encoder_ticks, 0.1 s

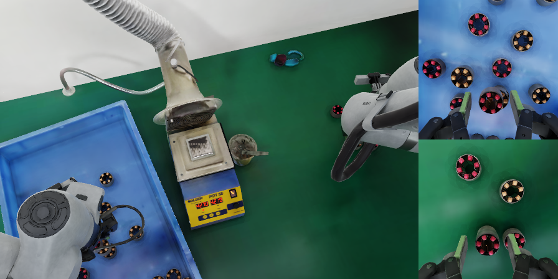R joints -11 26 -7 -126 13 162 -16, 565 -497 45, 17 -3 -98, -19 -98 0, 61. L joints 10 9 -17 -149 28 165 -50, 465 232 69, 16 6 -99, 33 -94 0, 60. Camera 184 39 893, 49 -14 -86, -28 -96 0
1922,2346,1972,614,2196,3886,1868,61,2161,2147,1858,350,2364,3924,1481,60

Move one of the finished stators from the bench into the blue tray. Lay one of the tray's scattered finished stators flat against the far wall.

1923,2345,1971,612,2196,3888,1870,61,2151,2147,1867,350,2364,3925,1481,60
